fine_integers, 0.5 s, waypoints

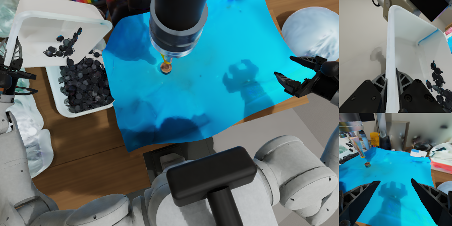R 254 -406 311, 76 31 -57, 38 -92 1, 82. L 541 362 334, 81 -54 23, -30 -71 -64, 12. Camera 139 63 894, 12 -11 -99, -29 -95 8
25445,-40619,31129,-25881,-5238,-13579,8220,54108,36211,33352,-15057,11488,-23839,1169

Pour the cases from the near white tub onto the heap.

25445,-40619,31129,-25881,-5238,-13579,8220,51012,36229,32739,-13247,11213,-24457,0
